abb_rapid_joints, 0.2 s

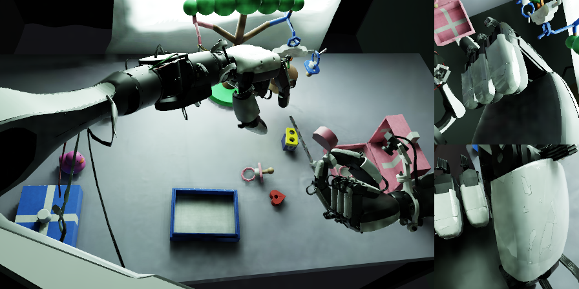R joints -66 -58 57 123 -66 5, 313 -74 167, 75 62 22, 57 -78 25, 9, tips 16 89 75, 15 53 79, 21 74 13, 40 72 5, 56 71 -7. L joints 24 -64 68 60 -23 -18, 414 10 169, -49 -65 -58, 73 -67 13, 57, tips 23 -111 81, 26 -29 83, 20 -73 15, 36 -72 4, 53 -71 -8. Camera -5 209 702, 54 -14 -83, -9 -99 11
T_ROB_R: MoveAbsJ [-65.9,-58.5,57.2,123.0,-65.8,4.5], vmax, fine, tool0;
T_ROB_R: g_MoveTo 9.2;
T_ROB_R: Set_thumb [15.8,88.7,75.4];
T_ROB_R: Set_index [15.4,53.1,78.7];
T_ROB_R: Set_middle [21.3,74.4,13.0];
T_ROB_R: Set_ring [39.5,72.0,4.7];
T_ROB_R: Set_little [56.0,71.1,-7.5];
T_ROB_L: MoveAbsJ [23.6,-63.7,68.1,60.2,-23.3,-17.8], vmax, fine, tool0;
T_ROB_L: g_MoveTo 56.6;
T_ROB_L: Set_thumb [23.3,-111.1,80.7];
T_ROB_L: Set_index [25.9,-28.7,83.3];
T_ROB_L: Set_middle [19.9,-73.1,15.2];
T_ROB_L: Set_ring [36.0,-72.4,3.9];
T_ROB_L: Set_little [52.6,-71.0,-7.5];

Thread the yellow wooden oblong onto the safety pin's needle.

T_ROB_R: MoveAbsJ [-74.3,-55.9,57.7,124.8,-72.8,0.0], vmax, fine, tool0;
T_ROB_R: g_MoveTo 0.0;
T_ROB_R: Set_thumb [15.8,88.8,75.4];
T_ROB_R: Set_index [15.4,52.9,78.7];
T_ROB_L: MoveAbsJ [21.1,-64.3,63.1,56.0,-11.1,-11.6], vmax, fine, tool0;
T_ROB_L: g_MoveTo 64.5;
